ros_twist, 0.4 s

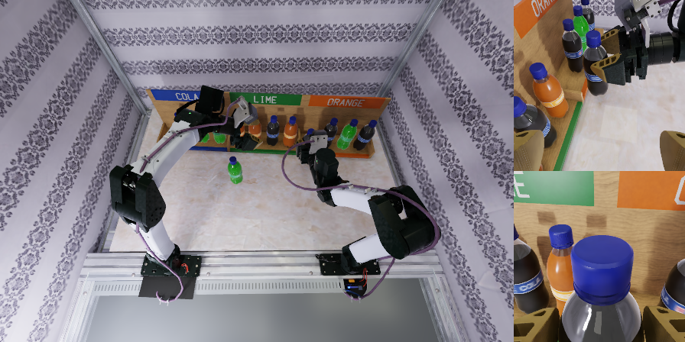R 412 -188 163, 98 9 -18, 9 -100 1, 54. L 378 4 259, 11 -89 -44, -99 -12 -1, 76. Camera -104 1 848, 49 1 -87, 0 -100 -1

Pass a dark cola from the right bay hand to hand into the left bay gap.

right_twist: {linear: {x: -0.018, y: 0.118, z: -0.010}, angular: {x: -0.05, y: 0.04, z: 0.72}}
right_gripper: {position: 0.013}
left_twist: {linear: {x: 0.001, y: 0.000, z: -0.002}, angular: {x: 0.01, y: 0.00, z: -0.01}}
left_gripper: {position: 0.076}
